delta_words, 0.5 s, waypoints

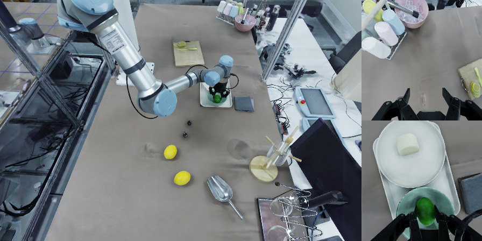R 252 966 862, 0 100 0, 95 0 -33, 47. L 218 778 1874, 7 99 -13, -28 -11 -95, 88. Camera 1005, 0 82 57, 100 0 0

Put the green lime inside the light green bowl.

R left 1 down 2 away 1 open 17
